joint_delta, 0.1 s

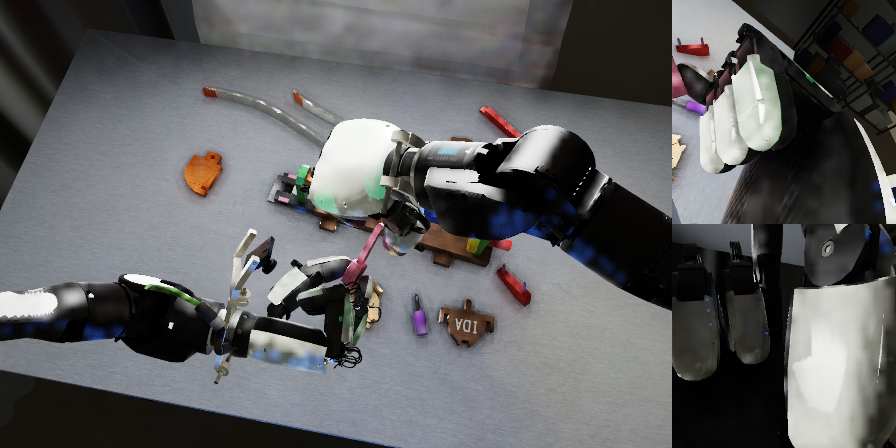R joints 6 -76 57 12 -38 -88, 385 8 210, -36 7 -93, -49 -87 12, 25, tips 39 98 68, 42 50 76, 24 77 -1, 40 74 -13, 55 71 -26. L joints 56 -56 54 55 -63 129, 352 24 150, 77 -50 -40, -52 -85 5, 12, tips 21 -88 80, 22 -51 86, 15 -74 14, 32 -73 3, 49 -72 -7. Camera 152 16 750, 40 6 -92, 14 -99 0

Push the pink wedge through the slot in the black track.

R475510489498537498497t500501500i500499500r500500500 L500500500500500500488t500499500i500500500r500500500
